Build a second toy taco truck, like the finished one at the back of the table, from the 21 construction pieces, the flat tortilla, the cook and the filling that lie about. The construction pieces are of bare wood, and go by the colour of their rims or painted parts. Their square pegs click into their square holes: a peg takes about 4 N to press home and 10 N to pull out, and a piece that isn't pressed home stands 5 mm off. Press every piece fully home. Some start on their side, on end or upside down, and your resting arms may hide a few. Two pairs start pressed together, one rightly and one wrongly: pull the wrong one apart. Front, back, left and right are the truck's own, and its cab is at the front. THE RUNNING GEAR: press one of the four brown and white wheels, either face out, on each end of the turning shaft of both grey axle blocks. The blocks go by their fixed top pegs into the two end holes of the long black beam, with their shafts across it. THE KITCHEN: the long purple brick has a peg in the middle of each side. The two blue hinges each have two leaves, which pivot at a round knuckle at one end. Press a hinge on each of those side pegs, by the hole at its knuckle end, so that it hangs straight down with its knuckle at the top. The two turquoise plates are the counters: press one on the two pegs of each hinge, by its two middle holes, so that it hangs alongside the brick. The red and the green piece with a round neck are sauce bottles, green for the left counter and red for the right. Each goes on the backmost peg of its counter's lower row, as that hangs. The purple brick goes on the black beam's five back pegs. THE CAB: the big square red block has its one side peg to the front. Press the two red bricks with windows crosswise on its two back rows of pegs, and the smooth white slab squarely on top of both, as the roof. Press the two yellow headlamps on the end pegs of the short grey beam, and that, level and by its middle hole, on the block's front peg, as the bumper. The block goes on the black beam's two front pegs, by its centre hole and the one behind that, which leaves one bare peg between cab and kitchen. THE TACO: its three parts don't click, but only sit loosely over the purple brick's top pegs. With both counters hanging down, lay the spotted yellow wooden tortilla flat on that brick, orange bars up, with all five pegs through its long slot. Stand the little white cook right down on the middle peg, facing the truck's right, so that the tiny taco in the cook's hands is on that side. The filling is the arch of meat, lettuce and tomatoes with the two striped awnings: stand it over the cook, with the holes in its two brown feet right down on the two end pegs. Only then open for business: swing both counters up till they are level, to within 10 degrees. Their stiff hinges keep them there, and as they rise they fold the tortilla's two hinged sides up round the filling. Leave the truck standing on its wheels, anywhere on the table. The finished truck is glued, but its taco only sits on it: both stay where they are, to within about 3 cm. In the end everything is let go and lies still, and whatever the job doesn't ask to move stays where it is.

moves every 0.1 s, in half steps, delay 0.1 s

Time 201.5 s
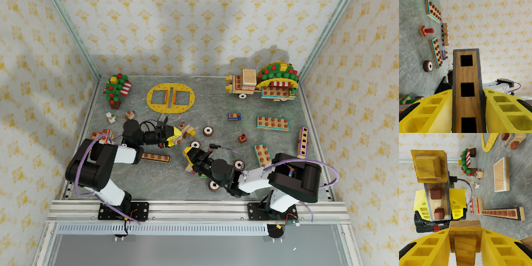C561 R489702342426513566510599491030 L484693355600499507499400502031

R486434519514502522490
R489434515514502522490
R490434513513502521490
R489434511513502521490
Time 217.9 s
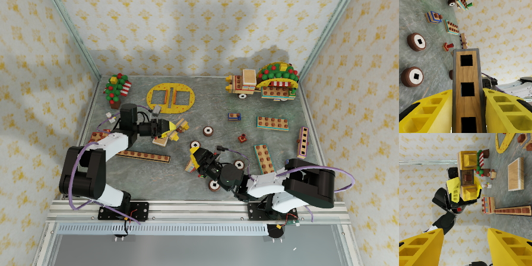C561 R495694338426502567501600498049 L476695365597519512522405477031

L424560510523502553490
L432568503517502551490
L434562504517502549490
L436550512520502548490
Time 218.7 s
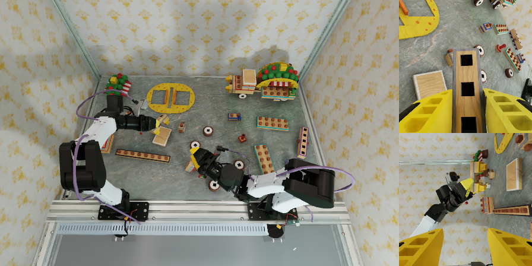C561 R495694338426503567501600497049 L455705377578555530562437453031

L434538530525498544490
L432538535528498545490
L431536542530498546490
L434538543533498547490
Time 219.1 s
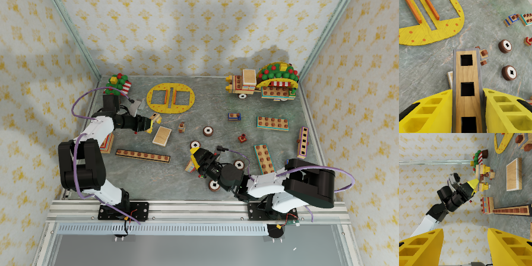C561 R495694338426503567501600497049 L446710382565565539574458448031

L433544541532498545490
L439556535532498545490
L444566528528496545490
L459554517521498535490
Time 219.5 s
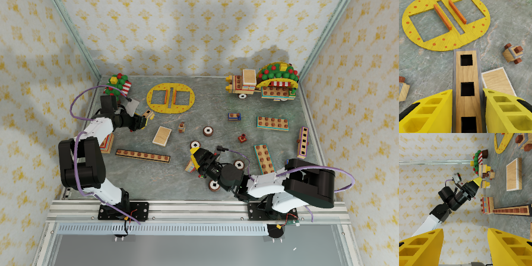C561 R495694338426503567501600497049 L437715389550570552581483444031

L472546512515500524490
L483542507510500513490
L492546501504502509490
L494546496
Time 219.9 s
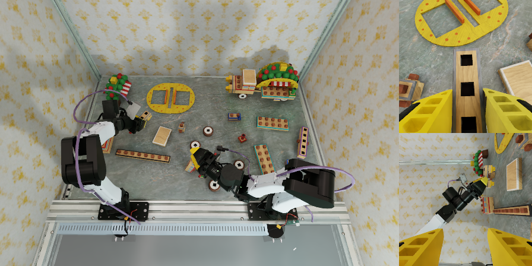C561 R495694338426503567501600497049 L434721391542570557583496444031

L495536493
L497526493
L498520490
L498524490
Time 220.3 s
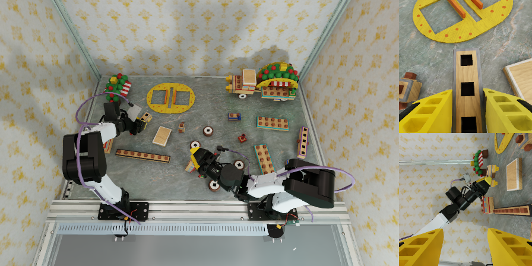C561 R495694338426503567501600497049 L434724392541570558583497444031

L497532488
L498534486
L498534486
L498528486
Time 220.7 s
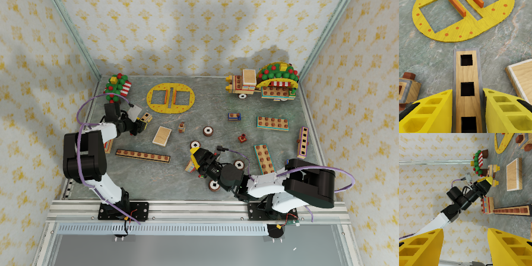C561 R495694338426503567501600497049 L434726392541570558583497444031

L497526488
L498526486
L498526486
L498526486
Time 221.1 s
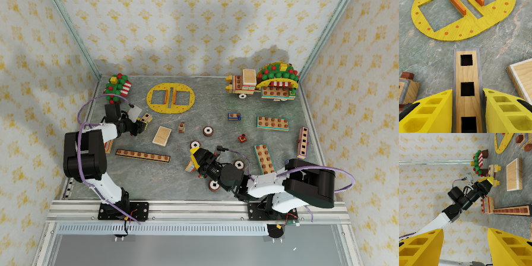C561 R495694338426503567501600497049 L434727392541570558583498444031

L498524486
L498522486
L498522486
L497522484
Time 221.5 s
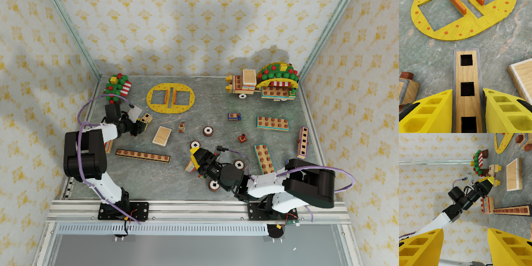C561 R495694338426503567501600497049 L434727392541570558583498444031

L497522484
L498518486
L497510493
L498506496
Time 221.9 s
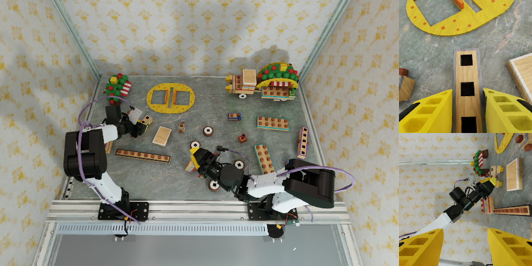C561 R495694338426503567501600497049 L434729391541571557582498443031

L498506496
L498506496
L498506496
L498506496
L498506496
L498506496
L498506496
L498504496
L498504496
L499502498
L501500502500500500490
L501498502500500500520
L501500502500500500520
L501500502500500500518
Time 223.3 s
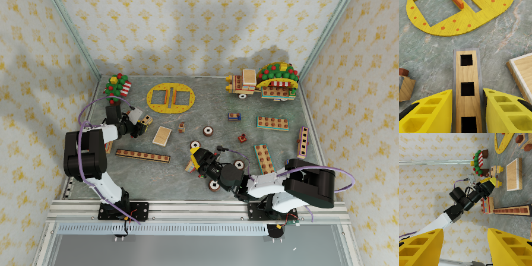C561 R495694338426503567501600497049 L433730391541571557582498443040

L502492504
L503486507
L503484507
R511478515503498497509 L500474500
R520456533505498496509 L495464493
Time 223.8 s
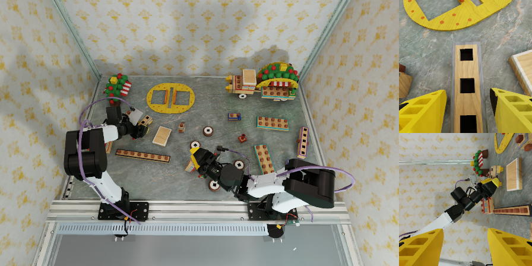C561 R495694338426503567501600497051 L433731390540572556583498444050

R526438546508496494505 L493454488
R523440549518492481500 L490440482506504498500
R512448543528484469500 L492430477506504498500
R510454535535478459500 L493428473503506497500
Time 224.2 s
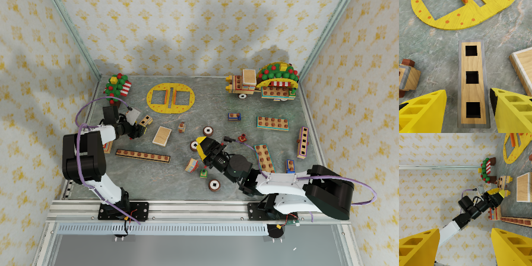C561 R502684345427499569501600502058 L430728389538572557584499445050

R509454531540476455500 L496428469503506497500
R512452528541474454500 L501444478502508495500
R514448527544474455500 L509454490504508494500
R523456518544474455500 L513464499504508494500
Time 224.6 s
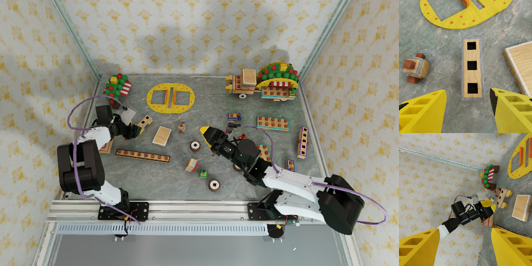C561 R506676352423501564518596520058 L427722384538573557584499446050

R528466510545472457500 L513466501507506495500
R519502488545472457500 L511464506507506495500
R507530471546472459500 L511464506508506494500
R494554459546472459500 L509466507509506496500
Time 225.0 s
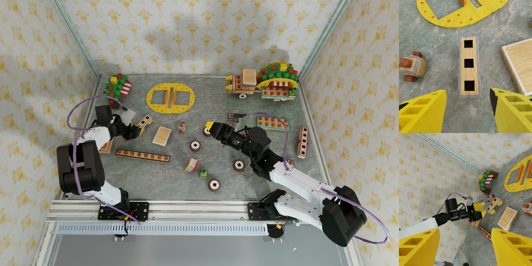C561 R511672355418505558533585540058 L428721384539573556583498445050

R494572461546476459500 L506476504506504498500
R492568466548480460500 L503488503
R489556468552480465500
R487550469556480468500
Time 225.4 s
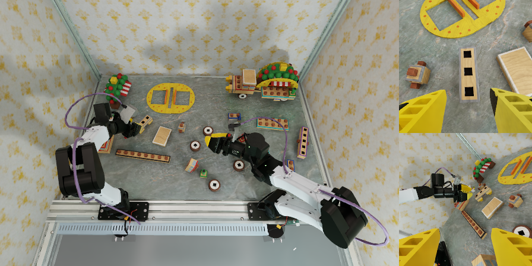C561 R511685349414514550545569557058 L429717385541571557582498443050

R482550467556478468500 L499504498
R480550469556478468500
R479548472557478470500
R483536481551482476500
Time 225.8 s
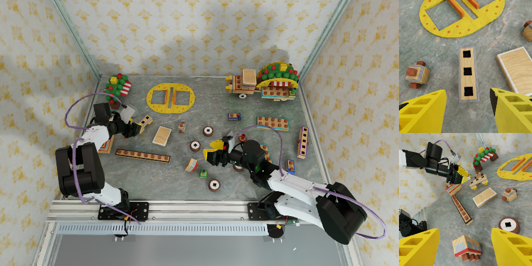C561 R510696342412521543548547574058 L429717384542571557582498443050

R486526487544486481500
R488516492539490485500
R488514492538492488500
R489518494536492487500
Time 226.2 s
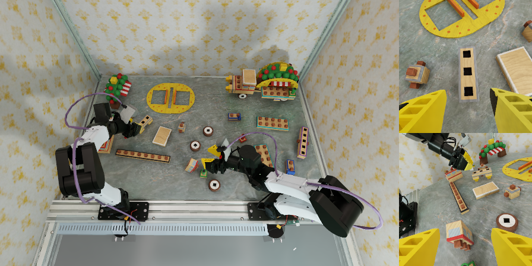C561 R508703338411525539545528585058 L429717384542571557582498443050

R490520496533494486500
R490518498534494488500
R490520498534494488500
R490522498527496491500
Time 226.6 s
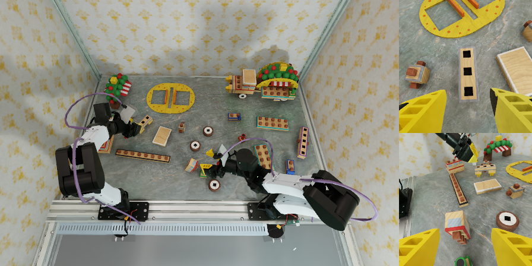C561 R506709336412528537542514590058 L429717384542571557582498443050

R490518498522498495500
R488512498520500500500
R488512498519500503500
R491500504515502505500
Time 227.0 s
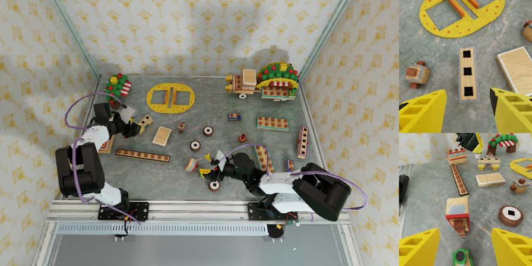C561 R506715333412532536540507591058 L429717384542571557582498443050

R492494506516502506500
R492490506516502506500
R492500501513502505500
R494498502510502504500
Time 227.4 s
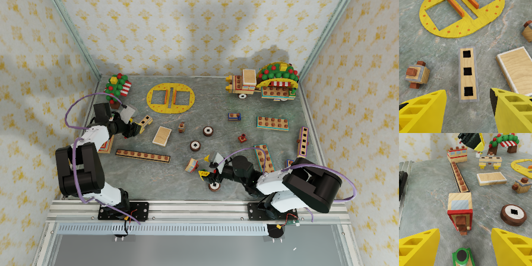C561 R505718332412531537540504592058 L429717384542571557582498443050

R493496505510502504500
R492494506511502506500
R492502501510502504500
R494504500510500502500
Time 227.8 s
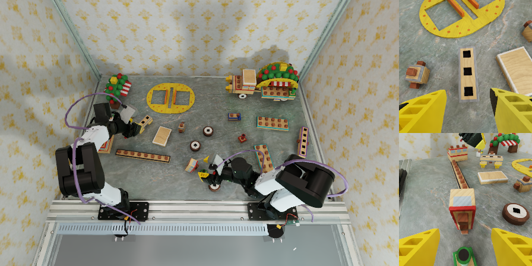C561 R504720332412531537540503592058 L429717384542571557582498443050

R494494502510502504500
R494486507511502506500
R496488506509502505500
R499492507506502504500
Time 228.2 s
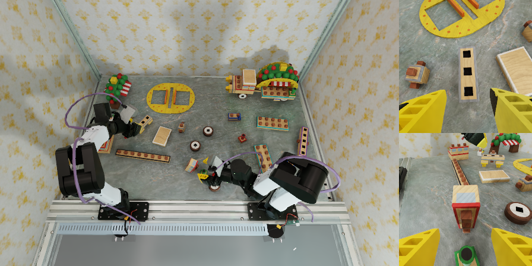C561 R504720331412530537539501592058 L429717384542571557582498443050

R498494505506502504500
R498494505506502504500
R498494505505502502500
R499492503
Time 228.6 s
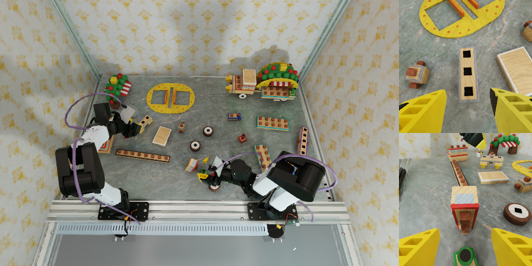C561 R504720332412529538540501592058 L429717384542571557582498443050

R498494501
R498496501
hold
hold
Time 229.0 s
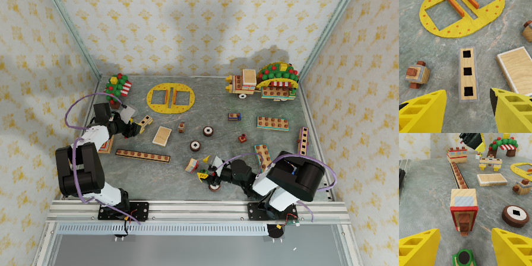C561 R504720332412528539540499592058 L429717384542571557582498443050

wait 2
R483504505498498501500
R472506510496496502500
R462506514496496502500
R466494512498496505500
